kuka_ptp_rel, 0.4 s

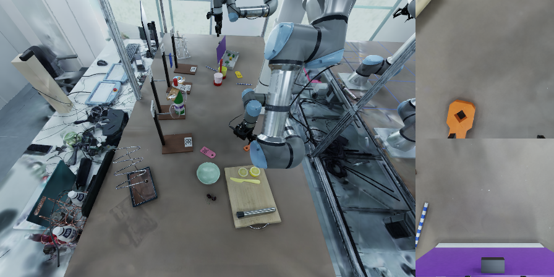R joints 75 -106 124 -102 136 32, 348 -652 241, -12 3 -99, -29 -96 0, 55. L joints -9 -100 -120 83 96 46, 172 406 44, -1 -3 -100, 77 -64 2, 87. Camera 403 1107 996, 1 -59 -80, -100 -4 2

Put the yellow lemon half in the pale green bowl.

R: GRIP(54.4)
L: PTP_REL {A1 1.76, A2 4.03, A3 -1.87, A4 -1.21, A5 -1.37, A6 -6.64}
L: GRIP(87.6)
